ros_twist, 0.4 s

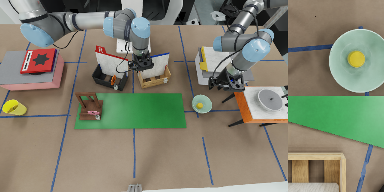R 370 39 133, -3 -1 -100, 24 -97 0, 31. L 506 467 134, 0 0 -100, -13 -99 0, 48. Camera 853 14 801, -42 6 -91, 5 100 4

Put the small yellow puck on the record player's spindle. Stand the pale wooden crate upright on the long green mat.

right_twist: {linear: {x: 0.000, y: 0.000, z: 0.001}, angular: {x: 0.00, y: 0.00, z: 0.00}}
right_gripper: {position: 0.030}
left_twist: {linear: {x: 0.047, y: -0.039, z: -0.049}, angular: {x: -0.01, y: 0.00, z: -0.23}}
left_gripper: {position: 0.048}
